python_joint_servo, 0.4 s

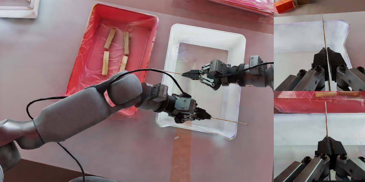R joints -21 46 -32 58 37 18 -70, 473 -128 59, -2 87 -49, 100 2 0, 3. L joints 40 -73 25 -86 -9 16 42, 350 -222 62, 1 -87 -48, -100 -1 0, 4. Camera 137 -40 1004, 26 5 -97, 21 -98 0
right.servo_j([-0.360, 0.799, -0.553, 1.009, 0.641, 0.307, -1.229])
right.gripper.move(0.003)
left.servo_j([0.705, -1.273, 0.444, -1.503, -0.159, 0.275, 0.731])
left.gripper.move(0.004)

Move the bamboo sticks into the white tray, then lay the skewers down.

right.servo_j([-0.357, 0.786, -0.551, 1.032, 0.645, 0.291, -1.228])
right.gripper.move(0.000)
left.servo_j([0.703, -1.263, 0.437, -1.521, -0.165, 0.283, 0.736])
left.gripper.move(0.000)
